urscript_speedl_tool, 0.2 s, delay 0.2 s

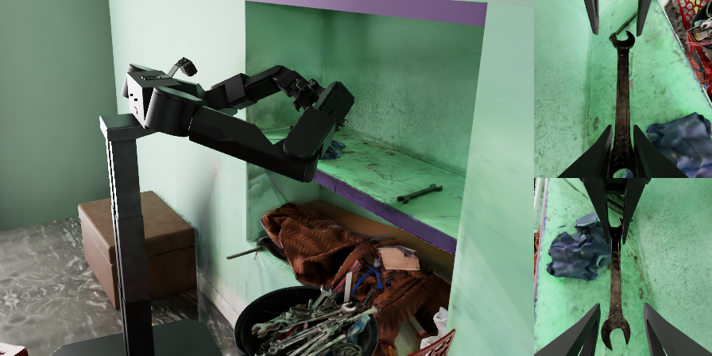R 217 440 1803, 15 51 85, 70 -66 26, 42. L 189 466 1912, 66 51 -54, -72 63 -28, 20. Camera 626, 0 34 94, 100 0 0

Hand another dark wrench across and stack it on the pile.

speedl(in_tool([-0.007, 0.003, 0.016, 0.00, 0.00, 0.00]), a=5) # right
rq_move(147) # right
speedl(in_tool([0.002, -0.002, 0.004, 0.00, 0.00, 0.00]), a=5) # left
rq_move(255) # left
